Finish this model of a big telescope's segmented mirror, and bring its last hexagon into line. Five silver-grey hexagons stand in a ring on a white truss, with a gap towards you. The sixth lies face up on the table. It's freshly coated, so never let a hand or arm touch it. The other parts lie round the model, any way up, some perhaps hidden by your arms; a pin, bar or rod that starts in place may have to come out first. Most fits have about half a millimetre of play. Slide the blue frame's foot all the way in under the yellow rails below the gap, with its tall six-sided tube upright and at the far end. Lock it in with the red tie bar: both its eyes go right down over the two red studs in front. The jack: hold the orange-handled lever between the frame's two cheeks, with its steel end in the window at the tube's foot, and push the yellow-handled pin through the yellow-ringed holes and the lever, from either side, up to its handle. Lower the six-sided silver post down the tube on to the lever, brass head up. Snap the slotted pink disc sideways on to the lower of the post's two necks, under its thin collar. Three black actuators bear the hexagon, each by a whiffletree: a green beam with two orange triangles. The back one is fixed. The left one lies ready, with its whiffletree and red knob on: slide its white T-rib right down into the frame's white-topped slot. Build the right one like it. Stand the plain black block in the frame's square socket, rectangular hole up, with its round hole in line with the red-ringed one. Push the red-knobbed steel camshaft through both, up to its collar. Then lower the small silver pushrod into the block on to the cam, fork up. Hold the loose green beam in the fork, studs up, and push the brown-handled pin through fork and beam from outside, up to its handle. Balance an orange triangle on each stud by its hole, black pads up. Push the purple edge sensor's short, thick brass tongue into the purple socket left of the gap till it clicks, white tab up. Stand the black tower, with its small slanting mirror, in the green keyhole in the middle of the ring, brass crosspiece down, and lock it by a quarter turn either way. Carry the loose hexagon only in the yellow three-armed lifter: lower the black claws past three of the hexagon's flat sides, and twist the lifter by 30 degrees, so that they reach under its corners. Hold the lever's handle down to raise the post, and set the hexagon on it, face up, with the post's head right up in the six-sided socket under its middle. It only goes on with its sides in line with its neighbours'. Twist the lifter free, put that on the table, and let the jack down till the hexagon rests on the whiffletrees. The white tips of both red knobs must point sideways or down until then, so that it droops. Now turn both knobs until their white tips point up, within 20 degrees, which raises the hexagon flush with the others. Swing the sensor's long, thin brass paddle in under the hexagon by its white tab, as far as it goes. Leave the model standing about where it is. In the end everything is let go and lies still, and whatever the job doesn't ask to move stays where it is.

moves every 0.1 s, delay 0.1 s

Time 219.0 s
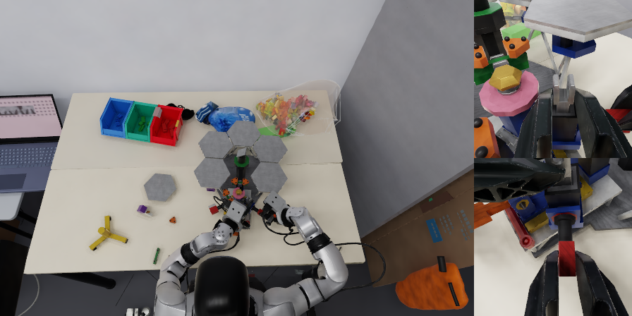C562 R525754334435570531557517580012e569718281 L514745343553525581584500445016e454747287

R496499501
R496499501
R497499501
R497499501
R496499501
R496499501500499500514 L500501500
R497500501500499500510 L500503500
R497500500500499500507 L500504500
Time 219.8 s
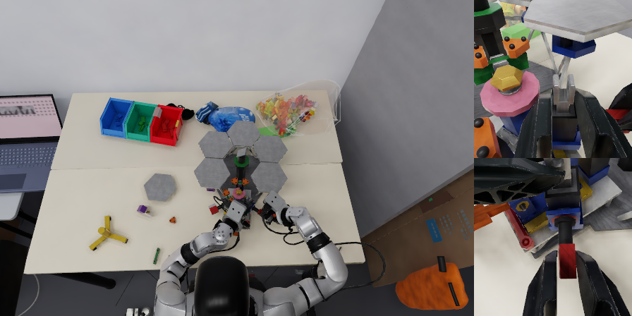C562 R524754335435569531557516581017e569718281 L514745343553525581584500445016e454748287

R501502499 L499506500
R501502499 L499507500
R501502499 L499508499
R504497497 L499508500
R507493496 L499508500
